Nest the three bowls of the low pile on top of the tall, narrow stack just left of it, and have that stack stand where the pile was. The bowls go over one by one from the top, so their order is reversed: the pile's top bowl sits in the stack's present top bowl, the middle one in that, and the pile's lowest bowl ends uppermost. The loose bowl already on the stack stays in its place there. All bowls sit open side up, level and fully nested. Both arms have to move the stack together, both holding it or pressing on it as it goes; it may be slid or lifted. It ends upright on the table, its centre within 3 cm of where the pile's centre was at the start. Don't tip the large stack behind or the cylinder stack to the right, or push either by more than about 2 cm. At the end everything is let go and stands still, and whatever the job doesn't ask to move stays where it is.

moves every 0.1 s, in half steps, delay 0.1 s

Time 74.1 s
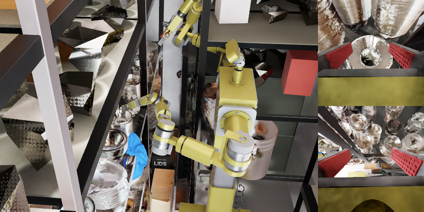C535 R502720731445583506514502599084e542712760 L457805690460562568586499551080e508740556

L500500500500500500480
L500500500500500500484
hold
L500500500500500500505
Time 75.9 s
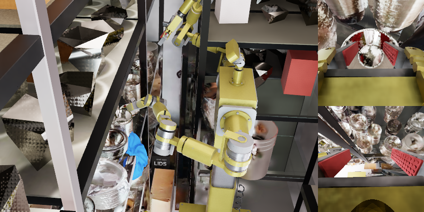C535 R502720731445583506514502599084e542712760 L456811691466564568589500545058e510743559

hold
hold
L500502500502500500525
L500504500502500498525
L500504500500500498519
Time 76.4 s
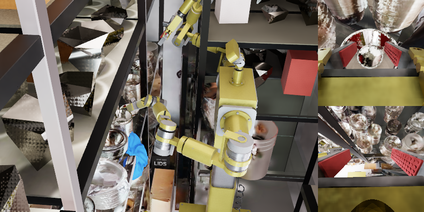C535 R502720731445583506514502599084e542712760 L456811691466564569590499544074e510743559

L498498500500498500508
L500500500500500500508
L500500500500500500508
L500500500500500500508
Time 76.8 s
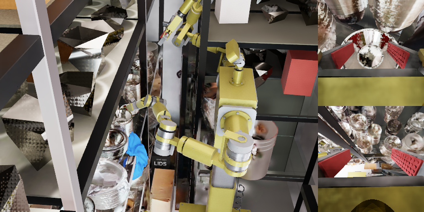C535 R502720731445583506514502599084e542712760 L456811691466564569589498545075e510743559

L500500500500500500508
L500500500500500500508
L500500500500500500508
L500496500500500500508
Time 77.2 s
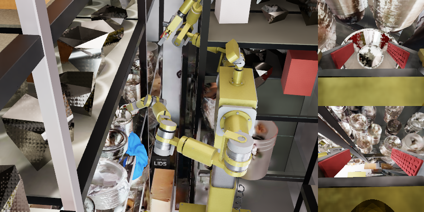C535 R502720731445583506514502599084e542712760 L456811691466564569589499545075e510743559

L500494500500500500508
L498490500500500502508
L500488500500500500508
L502484498500500500508
L503480495500500500508
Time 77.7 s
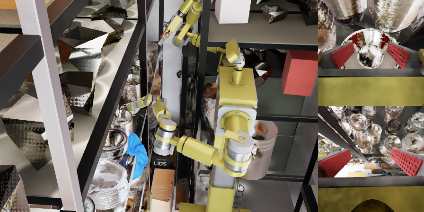C535 R502720731445583506514502599084e542712760 L457809691467564569589498545075e510742559

L503478494500500500508
L503478494500500500508
L501488496500500500508
L498496498500500500508
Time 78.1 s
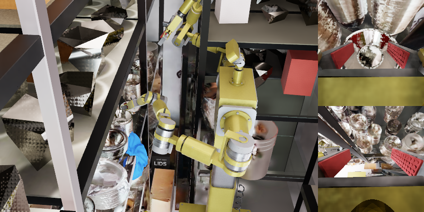C535 R502720731445583506514502599084e542712760 L458805690467564569589498545075e509739557

L500500500500500500508
L502500500500500500508
L500500500500500500508
L500500500500500500508
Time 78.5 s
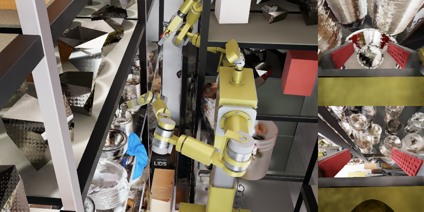C535 R502720731445583506514502599084e542712760 L458805690467564569589498545075e508739557

L500502500500500500508
L500496498500500500508
L503490495500500500508
L505482495500500500508
L505480493500500500508
L507476489500500502508
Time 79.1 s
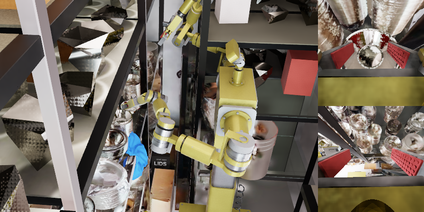C535 R502720731445583506514502599084e542712760 L459802689467564569589498545075e507737555

L506472485500500502508
L504472483500500500508
L503474481500500500508
L503474481500500500508
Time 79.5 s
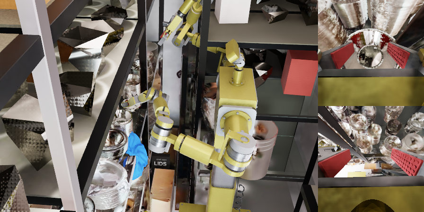C535 R502720731445583506514502599084e542712760 L460796685466564569589499545075e505732551

L503474479500500500508
L501474478500500500508
L499474478500500500508
L499476478500502502508
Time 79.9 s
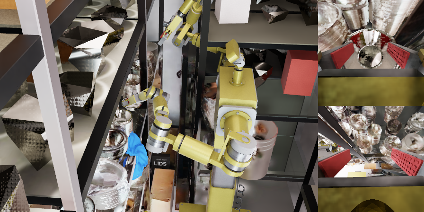C535 R502720731445583506514502599084e542712760 L461791681466565569589499545075e503729545

L499476476500502502508
L497478476502500500508
L495476477502500500508
L492476475500502500508
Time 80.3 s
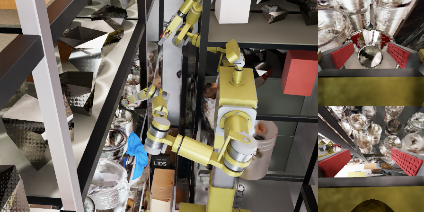C535 R502720731445583506514502599084e542712760 L461786676467564569590499544075e502726539

L493476477500502500508
L495478477500500500508
L495478477500502500508
L493478477500502500508
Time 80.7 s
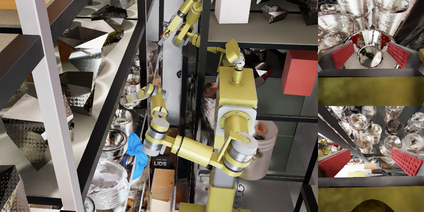C535 R502720731445583506514502599084e542712760 L460781671468564570591499542075e501723534

L493478477500500500508
L493478477500500502508
L493476477500502502508
L492478475500502500508
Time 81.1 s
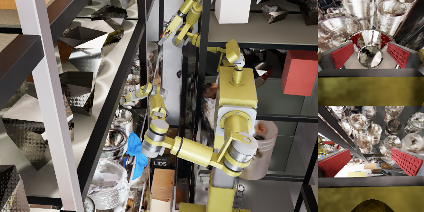C535 R502720731445583506514502599084e542712760 L458777665468564570591500541075e500721529

L492478475500500500508
L493478477500500500508
L491480477502502500508
L490480475502502500508
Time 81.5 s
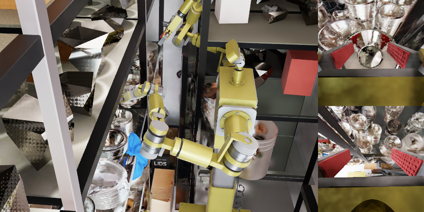C535 R502720731445583506514502599084e542712760 L457772660469564571592500540075e499719524

L490480475500500500508
L490480475500500500508
L490480475500502500508
L488480475500502500508
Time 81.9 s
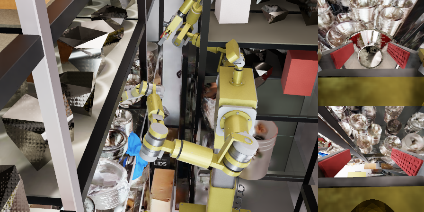C535 R502720731445583506514502599084e542712760 L455768655470564571592500539075e499718519

L488480475500500500508
L488482475500500502508
L488482475500502502508
L488482473500502500508
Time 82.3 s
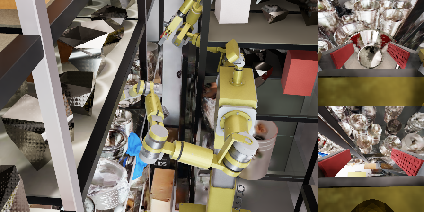C535 R502720731445583506514502599084e542712760 L453764649470564571593501538075e499718514

L488482475502500500508
L489484479502500500508
L491488481500500500508
L494492489500500500507
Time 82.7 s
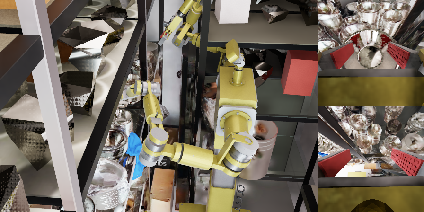C535 R502720731445583506514502599084e542712760 L451761644471564571593500538075e499718510

L495496495500500500507
L497498496500500500508
L497498496500500500508
L497496496500500500507
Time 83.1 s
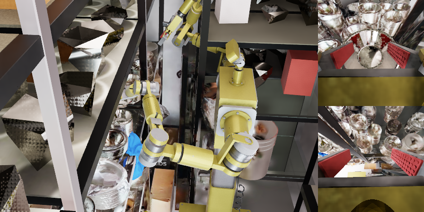C535 R502720731445583506514502599084e542712760 L451760643471564571593501537075e499718510

L498498498500500500507
L498500500500500500507
L500500498500500500507
L500500500500500500507
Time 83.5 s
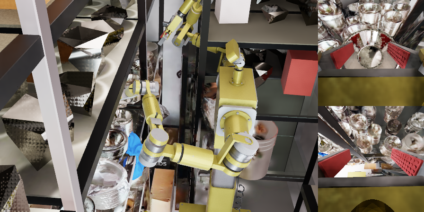C535 R502720731445583506514502599084e542712760 L450760643471564571593501537075e499718509

L498500500500500500507
L500500500500500500507
L499504496500502500507
L499510492500504500507
L499518490500506500507
L499522490500510500507
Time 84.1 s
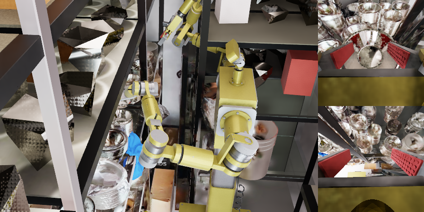C535 R502720731445583506514502599084e542712760 L450762642473564572594502534075e499720508

L499524490500510498507
L499526492500508498507
L499518496502504500507
L499518496502506500507
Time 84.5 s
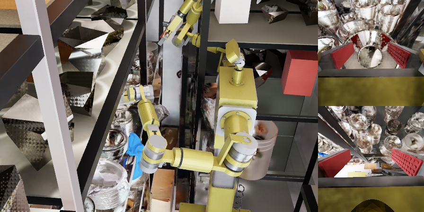C535 R502720731445583506514502599084e542712760 L450766640478564574596501528075e498724506

L499524496500510498507
L498518498500506498507
L500516498500504500507
L502520498500506500507
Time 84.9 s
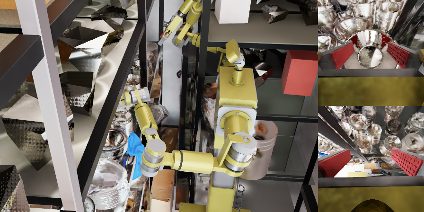C535 R502720731445583506514502599084e542712760 L450770640482564575597501523075e497728506

L500518498500506498507
L500516500500504500507
L500516500500502500507
L500516500500502500507
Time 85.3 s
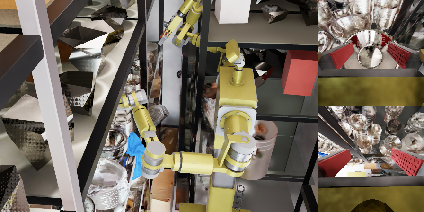C535 R502720731445583506514502599084e542712760 L450774639485564575598501519075e497731506

L500514500500502500507
L500514500500500500507
L500512500500500500507
L500510498500500500507
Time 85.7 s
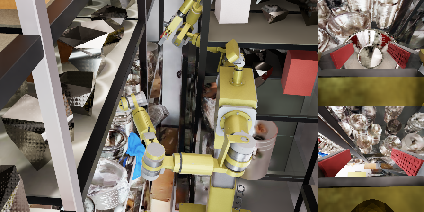C535 R502720731445583506514502599084e542712760 L450777639485564576598501519075e497733506

L500508498500500500507
L500510500500500500507
L500508500500500500507
L500506500500500500507
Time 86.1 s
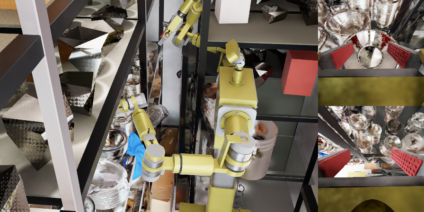C535 R502720731445583506514502599084e542712760 L450779639485564576598501519075e497734505

L500506500500500500507
L500506500500500498507
L500506500500500500507
L500506500500500500507
